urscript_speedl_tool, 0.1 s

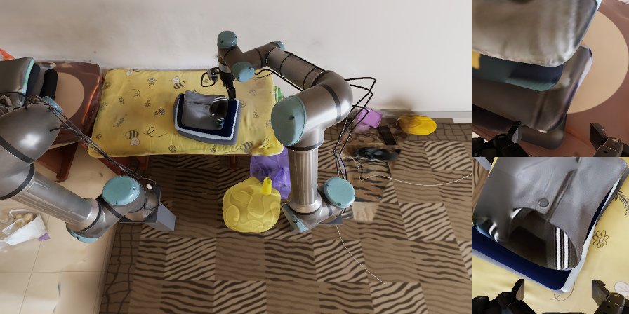R -35 964 793, -1 100 1, -30 -1 95, 88. L -896 953 606, -16 90 40, 92 -1 39, 87. Camera 1168, 0 91 42, 100 0 0

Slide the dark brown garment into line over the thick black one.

speedl(in_tool([0.000, 0.000, 0.000, 0.00, 0.00, 0.00]), a=5) # right
rq_move(1) # right
speedl(in_tool([-0.002, 0.003, -0.001, 0.00, 0.00, 0.00]), a=5) # left
rq_move(1) # left
